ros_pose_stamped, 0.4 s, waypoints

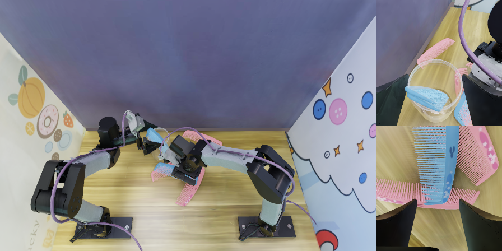R 199 -28 35, 9 23 -97, 93 -37 0, 67. L 322 112 163, 33 -94 -9, -94 -33 1, 85. Camera -143 2 951, 55 -1 -84, -1 -100 1
right_pose: {position: {x: 0.1993, y: -0.0280, z: 0.0353}, orientation: {x: -0.822, y: -0.556, z: -0.099, w: 0.070}}
right_gripper: {position: 0.0672}
left_pose: {position: {x: 0.3224, y: 0.1118, z: 0.1631}, orientation: {x: 0.605, y: -0.423, z: 0.548, w: 0.395}}
left_gripper: {position: 0.0847}

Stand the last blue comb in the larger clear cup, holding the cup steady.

right_pose: {position: {x: 0.1973, y: -0.0242, z: 0.0219}, orientation: {x: -0.818, y: -0.561, z: -0.101, w: 0.071}}
right_gripper: {position: 0.0680}
left_pose: {position: {x: 0.3242, y: 0.1138, z: 0.1624}, orientation: {x: 0.608, y: -0.420, z: 0.549, w: 0.391}}
left_gripper: {position: 0.0730}
